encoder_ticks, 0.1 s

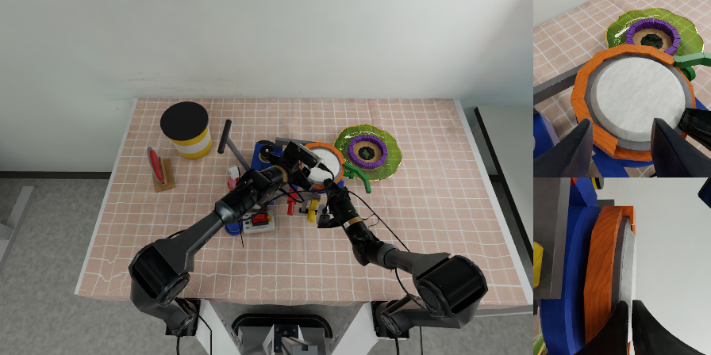R joints 31 90 -21 9 -63 -94, 350 -128 172, 93 35 -8, 7 3 100, 3. L joints -41 97 -83 -1 26 0, 372 -45 241, 59 -52 -62, -67 -74 -1, 40. Camera -42 36 947, 47 2 -88, 1 -100 -2
2405,3076,1812,2151,1335,976,3,1578,3147,1103,2038,2345,2052,40

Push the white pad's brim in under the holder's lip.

2401,3075,1802,2151,1356,975,3,1578,3147,1103,2038,2345,2052,40
